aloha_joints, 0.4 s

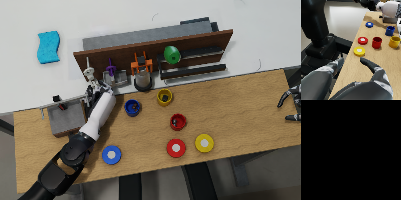R joints -26 -69 27 19 52 -11 53, 377 -323 180, -32 89 -34, 95 32 -4, 29, tips 7 96 172, 8 143 187, -6 95 121, -25 98 124, -43 98 120. L joints -35 40 -48 -2 131 1 -6, 553 182 90, 90 38 -22, 39 -92 0, 20, tips 4 118 162, 5 163 167, 14 112 108, 34 115 106, 51 120 104. Camera 182 60 1021, 31 -4 -95, -13 -99 0
[-0.617, 0.695, -0.843, -0.040, 2.285, 0.010, -0.101, 0.22, 0.004, 0.118, 0.162, 0.005, 0.163, 0.167, 0.014, 0.112, 0.108, 0.034, 0.115, 0.106, 0.051, 0.120, 0.104, -0.449, -1.207, 0.469, 0.323, 0.904, -0.189, 0.923, 0.32, 0.007, 0.096, 0.172, 0.008, 0.143, 0.187, -0.006, 0.095, 0.121, -0.025, 0.098, 0.124, -0.043, 0.098, 0.120]

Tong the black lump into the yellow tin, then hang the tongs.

[-0.650, 0.693, -0.830, -0.009, 2.194, -0.026, -0.065, 0.00, 0.004, 0.117, 0.162, 0.005, 0.163, 0.167, 0.014, 0.112, 0.108, 0.034, 0.115, 0.106, 0.051, 0.120, 0.104, -0.449, -1.207, 0.469, 0.323, 0.904, -0.189, 0.923, 0.37, 0.007, 0.096, 0.172, 0.008, 0.142, 0.187, -0.006, 0.095, 0.121, -0.025, 0.098, 0.124, -0.043, 0.098, 0.120]
